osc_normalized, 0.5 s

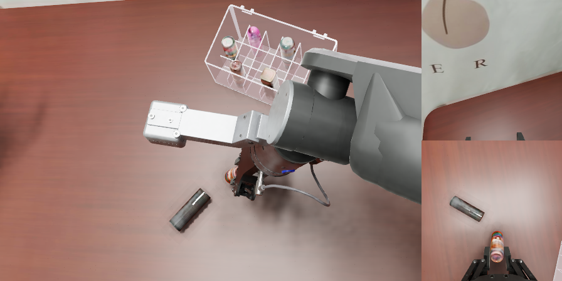R 329 -86 71, 7 40 -91, 98 -18 0, 21. L 471 325 166, 80 -20 -57, -27 -96 -4, 70. Camera 146 -203 707, 33 23 -92, 8 -97 -22

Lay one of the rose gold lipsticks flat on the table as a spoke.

[-0.016, -0.083, -0.077, -0.144, 0.025, -0.002, 0.55, 0.000, 0.000, 0.000, 0.000, 0.000, 0.000, -1.00]
